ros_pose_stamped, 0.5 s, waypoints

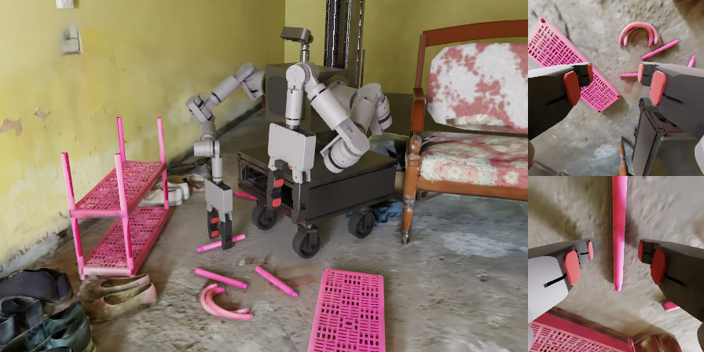R 341 -161 24, 0 0 -100, 2 100 0, 106. L 394 415 402, 4 -5 -100, -1 -100 5, 106. Camera 1239 1547 1042, -52 -78 -34, -83 56 0
right_pose: {position: {x: 0.3409, y: -0.1607, z: 0.0236}, orientation: {x: 0.008, y: 1.000, z: 0.000, w: 0.000}}
right_gripper: {position: 0.1060}
left_pose: {position: {x: 0.3944, y: 0.4148, z: 0.4018}, orientation: {x: 1.000, y: -0.002, z: 0.020, w: 0.023}}
left_gripper: {position: 0.1060}

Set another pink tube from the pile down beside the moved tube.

right_pose: {position: {x: 0.3405, y: -0.1592, z: 0.0199}, orientation: {x: 0.007, y: 1.000, z: 0.003, w: 0.000}}
right_gripper: {position: 0.1056}
